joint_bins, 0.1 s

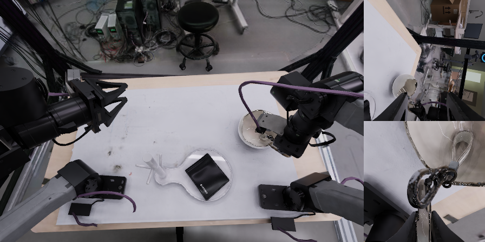R joints 24 68 48 -79 3 -29, 129 -263 115, -11 -11 -99, 81 -59 -2, 11. L joints -30 28 43 -37 10 -86, 185 169 286, 70 -60 -38, 30 -24 92, 36. Camera -35 7 616, 43 5 -90, 6 -100 -3

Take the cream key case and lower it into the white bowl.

132 136 131 133 128 132 0 128 128 128 128 128 128 102
